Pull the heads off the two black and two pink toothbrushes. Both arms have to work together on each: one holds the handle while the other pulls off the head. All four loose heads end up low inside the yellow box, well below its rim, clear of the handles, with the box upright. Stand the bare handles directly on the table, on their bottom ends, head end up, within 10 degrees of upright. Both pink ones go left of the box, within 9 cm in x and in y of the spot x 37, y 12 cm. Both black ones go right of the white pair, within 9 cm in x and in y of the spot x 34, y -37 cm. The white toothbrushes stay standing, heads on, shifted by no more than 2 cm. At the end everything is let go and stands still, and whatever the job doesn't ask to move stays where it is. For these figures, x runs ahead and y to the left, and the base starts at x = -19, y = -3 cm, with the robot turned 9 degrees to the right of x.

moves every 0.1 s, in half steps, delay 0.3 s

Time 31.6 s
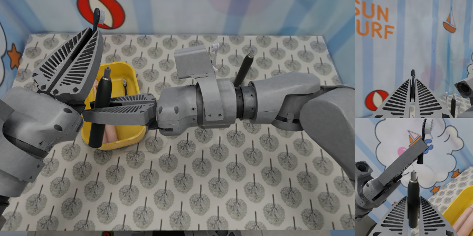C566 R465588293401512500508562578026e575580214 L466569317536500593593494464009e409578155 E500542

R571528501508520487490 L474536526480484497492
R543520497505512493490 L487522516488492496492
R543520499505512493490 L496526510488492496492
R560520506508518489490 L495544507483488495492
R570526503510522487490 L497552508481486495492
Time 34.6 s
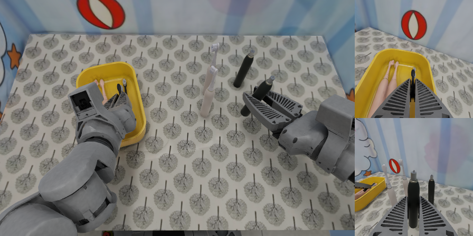C566 R546614319452537580587507549026e590582166 L462634325494564577594478526009e444587180 E500542

R513540547505508497490 L504514511
R513534545505508497490 L503512509
R506534535 L501506504500502498514e487498506
R498548528 L502500502500502500509e487498506
R497538518 L499484496500500500507
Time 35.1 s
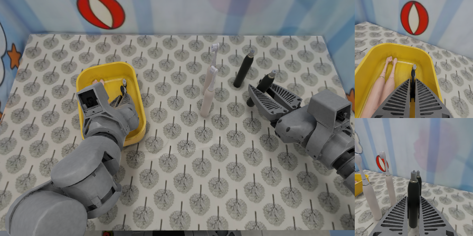C566 R550622328460536584590501543026e586585170 L463639327494565576594478526009e444587182 E500542

R500518510 L498466489
R501512504 L495452483506498501500
R502512500 L497450481512498502500
R502512498 L497458481512498502500
R502512498 L492466485510496504500
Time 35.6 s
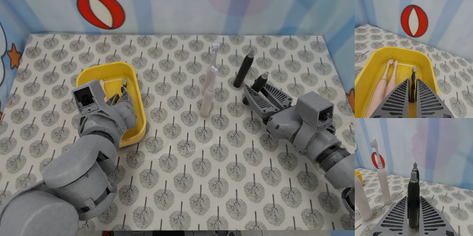C566 R550628332460534585591500542026e583586174 L462634326494564576594477526017e443587182 E500542

R502512498 L494478489506498503500
R502512498 L495482491506498503500
R502512498 L495482493506498503500
R502512498 L497486493506498501500
R502512498 L495488495
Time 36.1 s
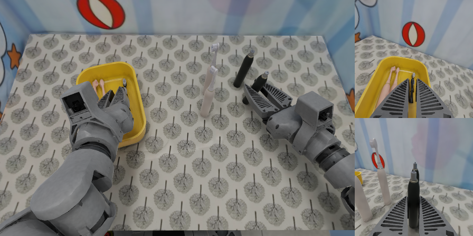C566 R550628332460534585591500542026e583586174 L461624323492557581594477525017e443588175 E500542

R502512498 L499490496504498501500
R502512498 L499492496
R502512498 L499492496504500501500
R502512498 L497490495504498503500
R502512498 L499494496
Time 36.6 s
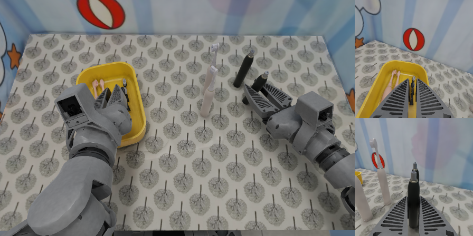C566 R550628332460534585591500542026e583586174 L460620322490554584594477526017e443589172 E500542

R502512498
R502512498
R502512498
R502512498
R502512498
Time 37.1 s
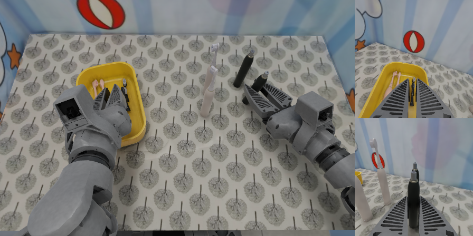C566 R550628332460534585591500542026e583586174 L460619321489552585594478526017e441589170 E500542

R502512498
R502512498
R502512498
R502512498498500500514 L491492494504506499535
R502512498498500500512 L482482489508510499535
R505510493496500499525 L467470477510514500519
R506500487498500500516 L462460470512520500500
R508496487500500500508 L466468472510518500500
R516492474 L468472471510518500500
R522482461 L465462468514520500500
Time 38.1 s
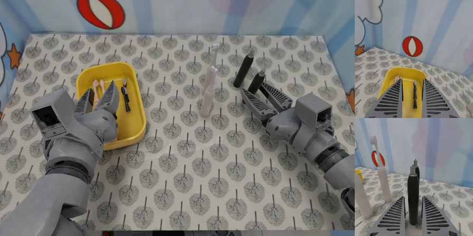C566 R550630331460535585590501543046e584586173 L455613319496546589595475517050e435588164 E500542

R522482453 L461460465514522500500
R505482442 L463464466512522500500
R492478434498502502500 L463464468512520500500
R491480440 L470468471512518500500
R478482446496502501500 L481480479508512499500
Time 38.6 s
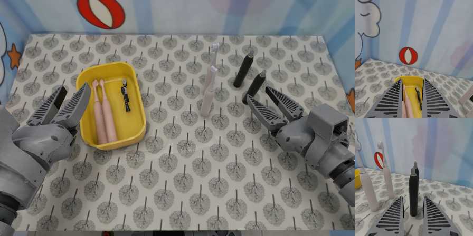C566 R553626321460535585590500543050e586583164 L443601311513534593597474496050e418581150 E500542

R464482448494502501500 L486492486504508499500
R456478448494502501500 L490490488502508498500
R467488464 L493494493
R465486468495502503500
R453482464493502503500
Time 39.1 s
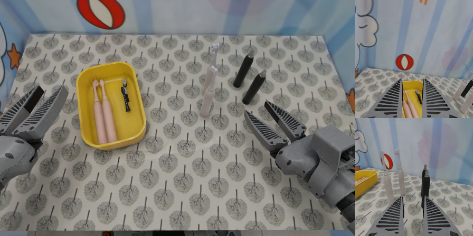C566 R546620307461537584591502541050e586580151 L437595306523527594596475484050e410575142 E500542

R444476461493502503500
R465486476
R462484486496502501500
R447480488494502501500
R435468490495502503500
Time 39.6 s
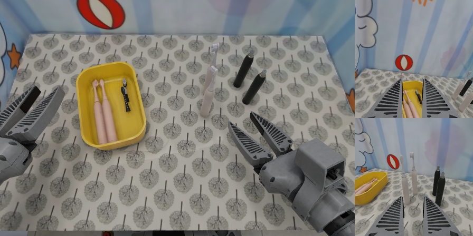C566 R535616299461540583591506540050e583578145 L437594306524527593595475483050e409575141 E500542

R460476498
R459476502498502502500
R445476503494502501500
R432470505493502503500
R458476507
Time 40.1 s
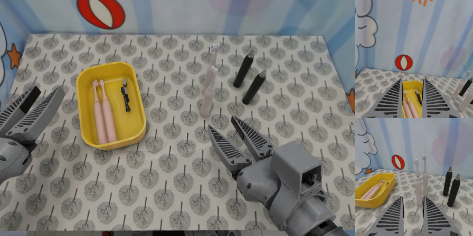C566 R522612296462544581592509538050e578580146 L437594306524527593595475483050e409574141 E500542

R457486517497502504513
R443496525495502503513
R434496530495502503507
R439500539496504501500e431518554
R442506543494504501500e428514557
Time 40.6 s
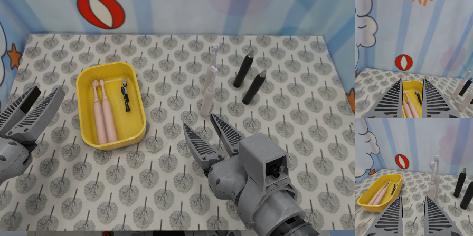C566 R508610297462548579592513537062e568585154 L437594306524527593595475483050e409574141 E500542

R440506545493504503500
R460502534
R460504534498502502500
R449510538496502501500
R438510543493502503500
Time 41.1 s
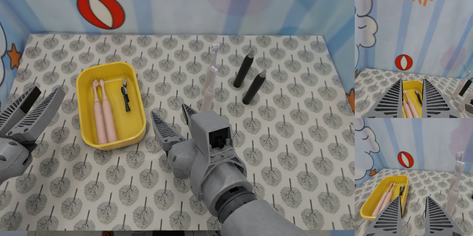C566 R493612305463551577593516534062e553588166 L437594306524527593595475483050e409574141 E500542

R458504532
R458502532498502502500
R447510538496502501500
R436508544495502503500
R458500534
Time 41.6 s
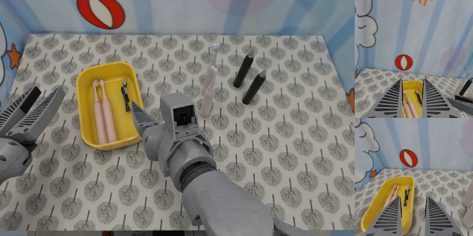C566 R482616312463555575593518532062e543587175 L437594306524527593595475483050e409574141 E500542

R458500532497502504500
R447508538495504503500
R436506544495504503500e466482557
R456498533e486490548
R467502529498502502500
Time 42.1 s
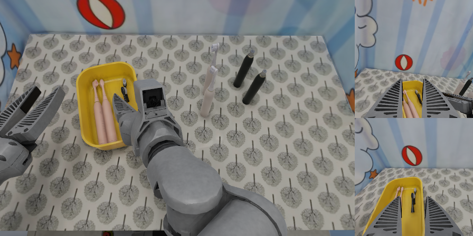C566 R469620320463558573593521530062e534584184 L437594306524527593595475483050e409574141 E500542

R465512527
R462510524
R470506522500500502500e501494533
R477504519e505496533
R491502519500502500500
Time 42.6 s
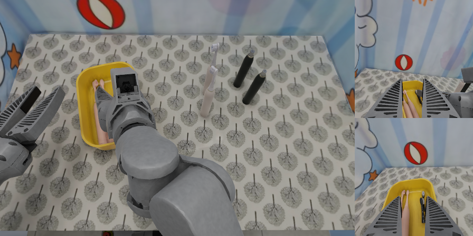C566 R458623326464560572593523528062e529581192 L437594306524527593595475483050e409574141 E500542

R490502513
R488502510
R491504509e513502520
R491504509e517504521
R500504514
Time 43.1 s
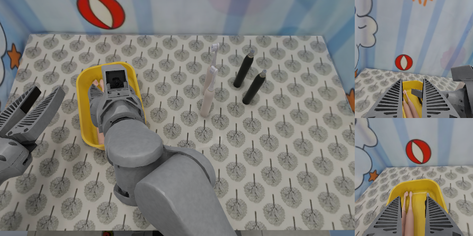C566 R455625328464560571593524528062e529580197 L437594306524527593595475483050e409574141 E500542

R496502512
R493502507
R495500505
R497496504e508502511
R499494504e508502511
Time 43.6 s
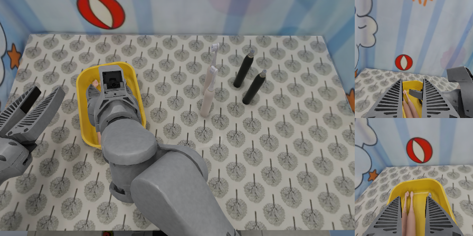C566 R453627329464560571593524528062e530580199 L437594306524527593595475483050e409574141 E500542

R505496509
R501496506
R503496505
R503498505
R502500502
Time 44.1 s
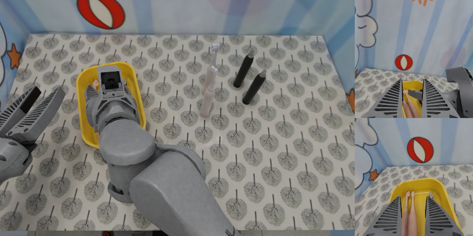C566 R452627329463560571593524528062e531580200 L437594306524527593595475483050e409574141 E500542

hold
hold
hold
hold
R495510503496500499460
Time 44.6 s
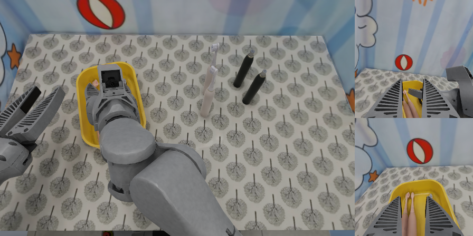C566 R452626330463560571593524528062e531580201 L437594306524527593595475483050e409574141 E500542

R491520509492498499460
R483532516490498498474
R477542519488496496500
R477536519492498499500e493478545
R480524521e500486536
R493522521
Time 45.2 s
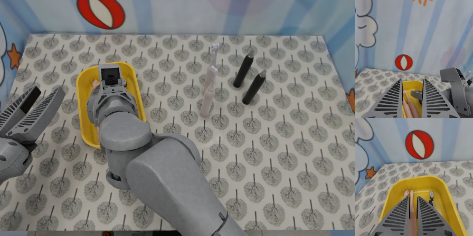C566 R450632331464564567593524527018e529578205 L437594306524527593595475483050e409574141 E500542

R490522515
R487520506500498500493
R489518502500498500493
R492514501
R494510499
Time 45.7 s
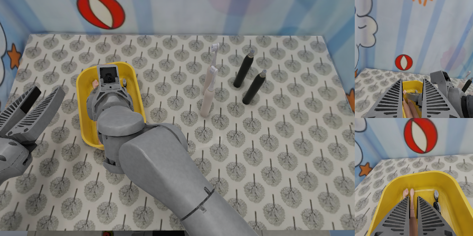C566 R447640335464566565593525527014e527574211 L437594306524527593595475483050e409574141 E500542

R494504497e509502508
R497504495e509502508
R504504501500500498489
R502504500500500498489
R500504500500500498491
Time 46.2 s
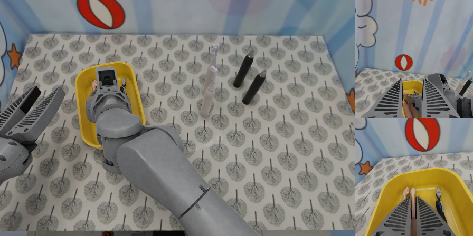C566 R445642335463566565593525527010e527574213 L437594306524527593595475483050e409574141 E500542

R500504498500500498491
R502504498500500498491
R502504498
hold
R502494498 L506498499500504498500
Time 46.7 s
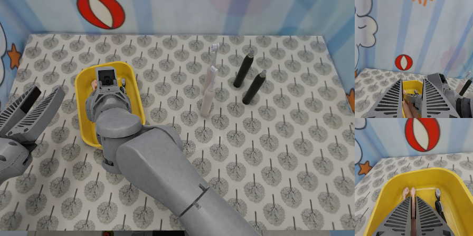C566 R445642336463566566593525527009e528574213 L437594306524527593595475483050e408574142 E500542

R504486499 L513496496499508494500
R506464501500498502491 L525490494496516489500
R512448504501498504491 L535486494494524485500
R518434503508496503491 L535484496494524485500
R521432497510492504491 L531484497496522485500
R519446497507492505491e543520497 L527486498498518488500
R527448494513492506491 L525486498496518487500
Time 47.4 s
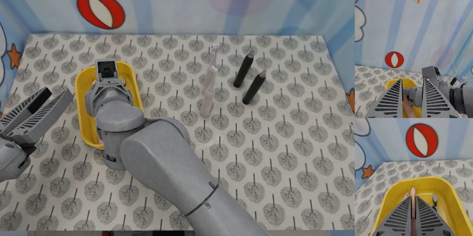C566 R448632336462564567593524529009e532576212 L444593304541527587588464470050e405572145 E500542

R532444487517488507491 L529484497496520487500
R531452481517488507491 L525486498496518489500
R536454479517488507491 L529488497496520487500
R540448478521488507491 L533486497496520485500
R541450482519488505491 L527486498496518487500
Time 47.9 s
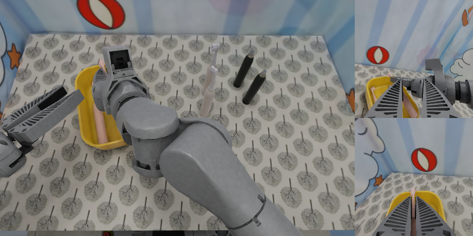C566 R455617335453553571588524540009e545582209 L452590302558524578577452457050e400569152 E500542

R544452481519488507491 L533494497496520487500
R546444481521488507491 L541502494496520487500
R544452481519488507491 L537504496496518487500
R542450480521488507491 L543512495496518487500
R544446481523488508491 L549522496498520488500
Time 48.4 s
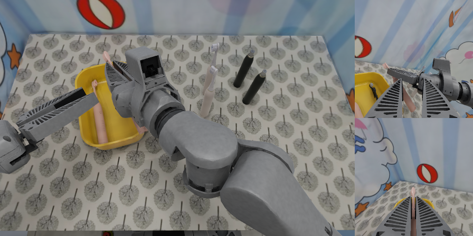C566 R464603329442537573581521554009e564586202 L462589300574519564561441446050e396567161 E500542

R540452480519488505491 L547522497498518488500
R540452478519488505491 L544514503498514489500
R540444476521486507491e550492467 L552510504500514490500
R538450478519486507491e541492470 L550508504500514490500
R532460479517490507491 L541494511501508494500
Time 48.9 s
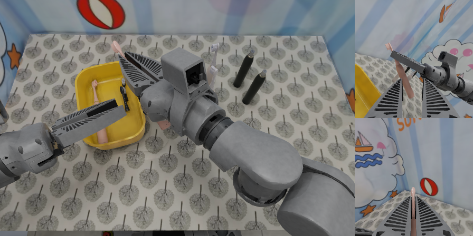C566 R474590325433520571574515566009e580585196 L475595296586512550543432441050e397567172 E500542

R527466484515492505491 L534482518500504498500
R522472487512492504491 L532484513500504498500
R520476491510494504491 L527486510
R515480492508496503491 L521490507
R509486493504496503491 L515494505
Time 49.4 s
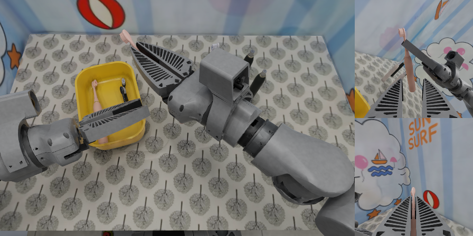C566 R481579320425506566567508574009e589583191 L485594298590507543535429438050e400569179 E500542

R513482492506496503491 L521486507
R518474491510494504491 L526478512
R513482492506496503491 L519482509
R507492497 L510490504
R500496498 L504496501
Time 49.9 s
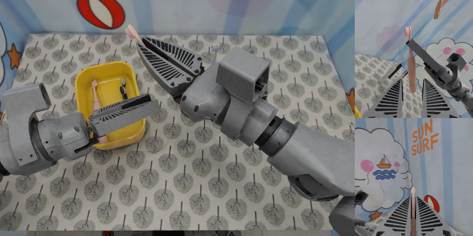C566 R485575319423501563563505577009e592582190 L490592300590507543535429438050e401569181 E500542

R498494498 L504496501
R498494498
R500494500
R500496500
hold
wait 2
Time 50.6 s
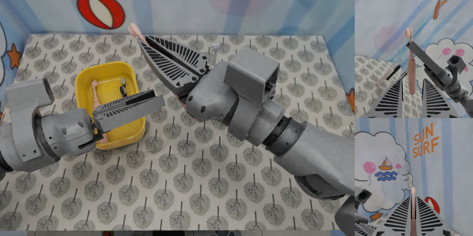C566 R486574318422500563563505578009e593582189 L491590300590507543535430438050e402570183 E500542

L511502506500502500500
L520504511
L533504522498502502500
L542506529
L544506529
L541506525500502502500
L527502519
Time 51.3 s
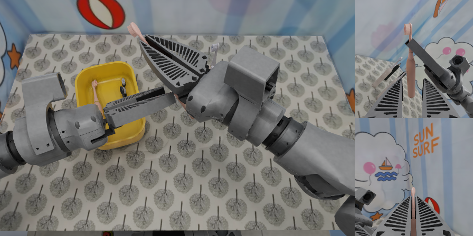C566 R486574318422500563563505578009e593582189 L498591303591507541533429438050e405570187 E500542

L518500517
L507506509500498500488
L501506504500498500488
L495506503500498500494
L496504501
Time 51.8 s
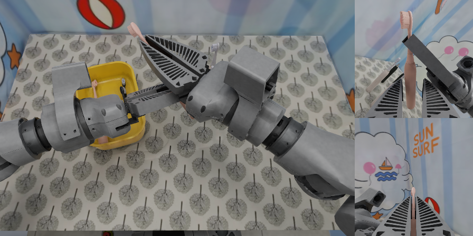C566 R486574318422500563563505578009e593582189 L505591307592507540533429438045e408571192 E500542

L495504503
L497502504
L498502502502500502462
L498502502502500502462
L498500500500500500475
L500500500500500500475
